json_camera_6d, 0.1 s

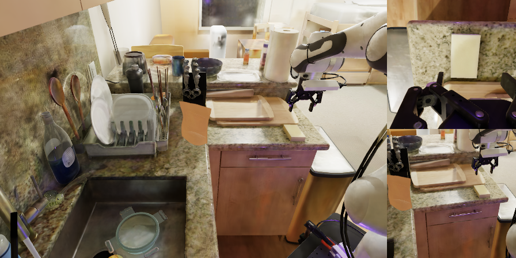R 490 -81 1086, 0 84 55, -100 1 -1, 88. Camera 656, 0 -84 -55
{"arm": {"position": [0.490, -0.081, 1.086], "rotation": [0.013, 0.550, -0.835, -1.000, 0.008, -0.011], "gripper": 0.088}}

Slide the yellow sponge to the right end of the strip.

{"arm": {"position": [0.489, -0.079, 1.084], "rotation": [0.014, 0.550, -0.835, -1.000, 0.007, -0.013], "gripper": 0.088}}
